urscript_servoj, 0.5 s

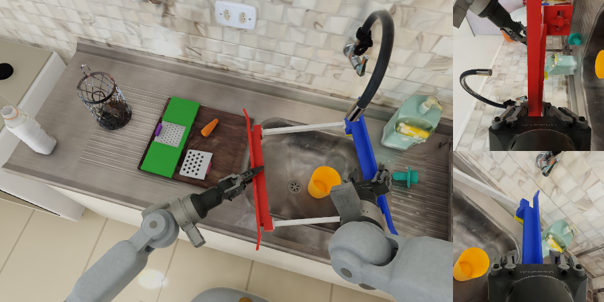R joints 73 68 -108 128 139 -14 68, 522 -162 339, 82 -23 -53, 23 -71 66, 57. L joints 87 -44 -25 -122 47 -17 -5, 459 91 300, 69 -71 13, 6 -12 -99, 22. Camera 173 102 1025, 40 11 -91, 27 -96 0
servoj([1.2762, 1.1931, -1.8924, 2.2389, 2.4216, -0.2488, 1.1855]) # right
rq_move(112) # right
servoj([1.5181, -0.7663, -0.4322, -2.1230, 0.8212, -0.2967, -0.0860]) # left
rq_move(200) # left

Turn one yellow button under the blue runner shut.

servoj([1.3043, 1.1675, -1.8901, 2.2661, 2.3808, -0.2491, 1.1733]) # right
rq_move(212) # right
rq_move(255) # left
